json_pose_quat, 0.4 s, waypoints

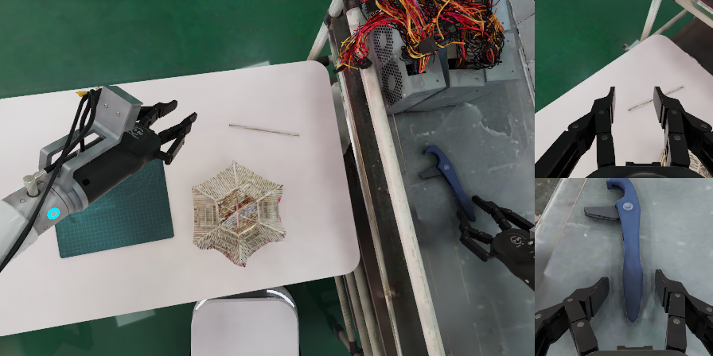R 436 -474 209, 68 33 -66, 43 -90 0, 48. L 615 115 284, 61 -51 -61, -56 -82 13, 39. Camera 452 1 865, 7 -7 -100, -1 -100 7
{"right": {"position": [0.436, -0.474, 0.209], "rotation": [0.092, -0.888, -0.202, -0.403], "gripper": 0.048}, "left": {"position": [0.615, 0.115, 0.284], "rotation": [0.183, 0.865, -0.238, 0.401], "gripper": 0.039}}

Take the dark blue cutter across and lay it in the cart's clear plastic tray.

{"right": {"position": [0.430, -0.475, 0.211], "rotation": [0.093, -0.889, -0.203, -0.400], "gripper": 0.049}, "left": {"rotation": [0.183, 0.866, -0.238, 0.401], "gripper": 0.040}}
